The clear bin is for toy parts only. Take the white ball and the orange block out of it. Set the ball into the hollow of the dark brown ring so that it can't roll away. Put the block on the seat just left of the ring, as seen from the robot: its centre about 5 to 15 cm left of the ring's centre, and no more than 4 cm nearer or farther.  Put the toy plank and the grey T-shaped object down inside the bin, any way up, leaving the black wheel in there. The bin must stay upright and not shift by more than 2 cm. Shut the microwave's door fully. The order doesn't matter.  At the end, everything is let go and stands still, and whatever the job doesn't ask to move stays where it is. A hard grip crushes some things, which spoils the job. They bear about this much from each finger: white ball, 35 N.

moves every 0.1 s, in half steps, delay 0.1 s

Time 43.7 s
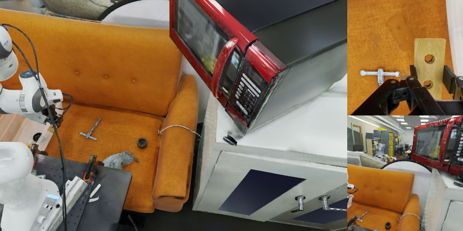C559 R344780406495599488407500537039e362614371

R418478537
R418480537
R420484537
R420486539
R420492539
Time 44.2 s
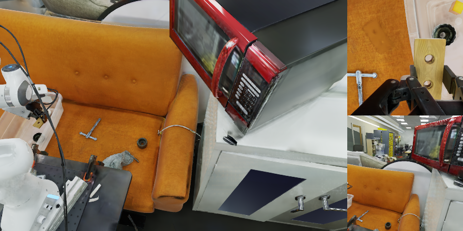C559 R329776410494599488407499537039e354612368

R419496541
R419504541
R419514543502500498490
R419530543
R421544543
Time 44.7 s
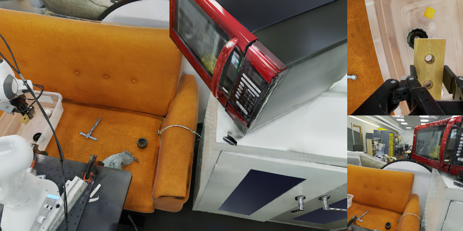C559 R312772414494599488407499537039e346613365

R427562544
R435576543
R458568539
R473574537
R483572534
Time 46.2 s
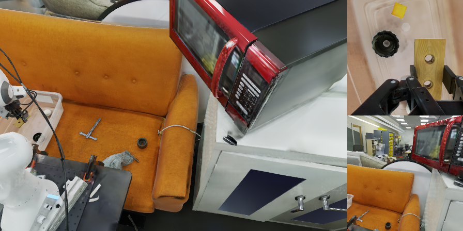C559 R295791418494599487407499537039e337634368

R505530519
R505524519
R505520519
R505518519
R508518517
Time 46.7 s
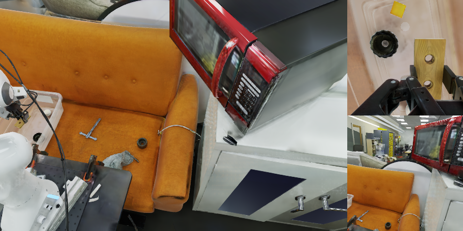C559 R295792419494599487407499537039e336636368

R506518513
R505514509
R501510504
R500504502
hold
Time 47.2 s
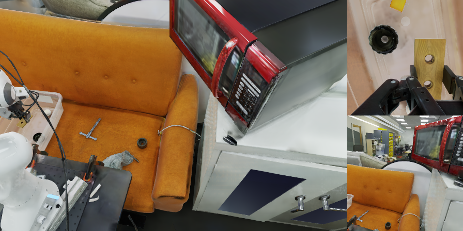C559 R296795421495599488407499537039e336639368

R500496500
R502496500
R502496498
R504496499
R502496498
R502496498
R502496498
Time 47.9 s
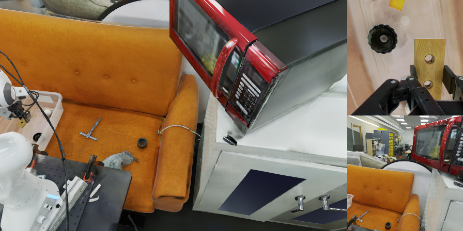C559 R295795421495599489407499537039e336639368

R502496498
R498518500
R494542499
R490568501
R487590504
R485580506
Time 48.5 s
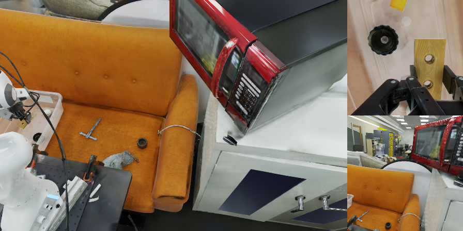C559 R296799420495599488407500537039e336642369

R487580508
R486572510
R486566512
R488556512
R488550510
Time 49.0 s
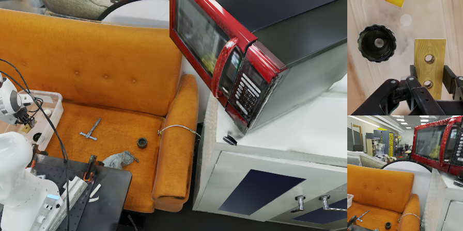C559 R295811420495599488407500537039e335654368

R489544508
R491540509
R491536507
R493536507
R493534505
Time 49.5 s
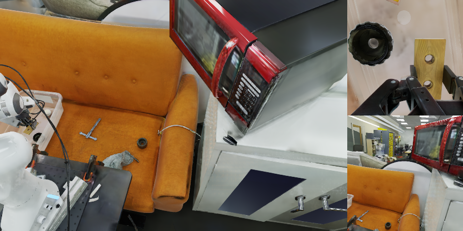C559 R295816421495599488407500537039e336660368

R493534505
R493528505502500502518
R493522505502500502518
R493516505502500502518
R493514503502500502511
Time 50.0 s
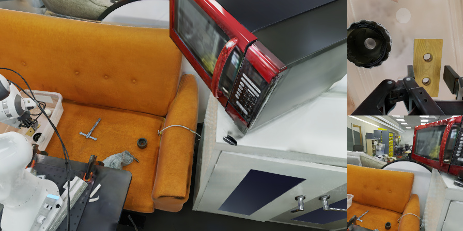C559 R294819421495599488407500537054e336664367

R493512503
R496512501
R496508499
R496506499
hold
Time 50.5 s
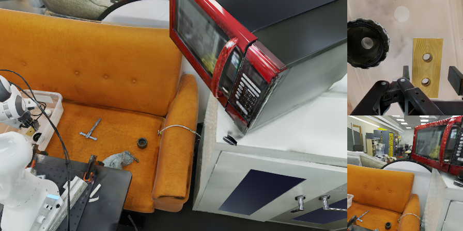C559 R294820421495599488407500537057e336665367

hold
hold
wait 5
R502474500
R502448500
R513422520504498501500
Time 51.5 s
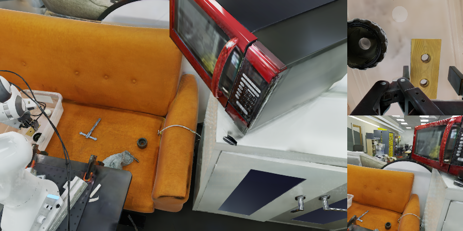C559 R293820422494599489407499537057e336665367

R525402534508496499500
R540406548514490498500
R555416556521486497500
R562434559525484495505
R562448559527482496505
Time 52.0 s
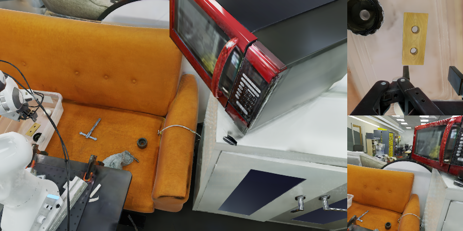C559 R296806433493600500406494532057e336655369

R549464537521486495500
R544468534519486495500
R540472532517488496500
R537470536517488496500
R534474529513490496500
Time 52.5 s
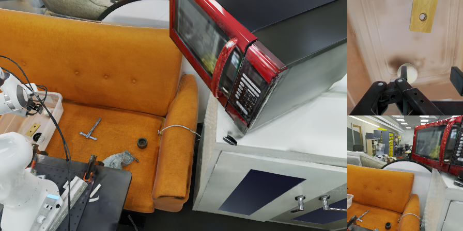C559 R302803441494599511404491525062e337651370

R531476525511490495500
R527478520510492497500
R526478518508492497500
R524480516508494497500
R524480516507494497500
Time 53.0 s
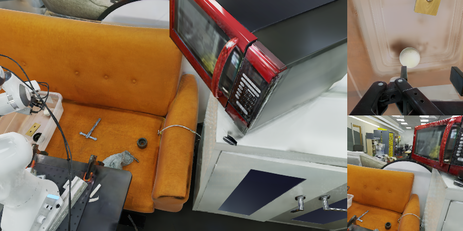C559 R304801447494598518403490521062e338651370

R524482516507494497500
R524482516507494497500
R521484509507494497500
R520486505505496497500
R516488500
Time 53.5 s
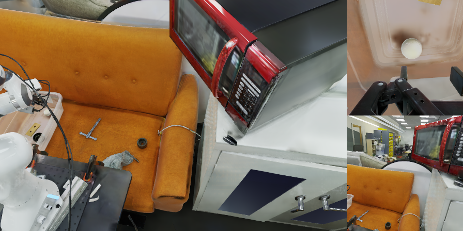C559 R306800449494597521402490519062e338651370

R514488498
R514488498
R514488498
R512488498
R508490497
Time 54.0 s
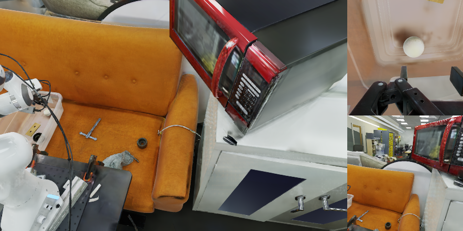C559 R308800450495597522402491518062e338651370

R502492498
R500494498
hold
hold
hold
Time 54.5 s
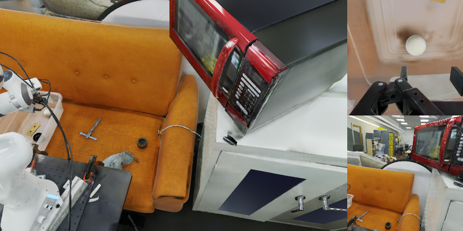C559 R308798449495597522402491517062e338649370

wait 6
R500524502
R500542502
R499566504
R499584508
R496572512
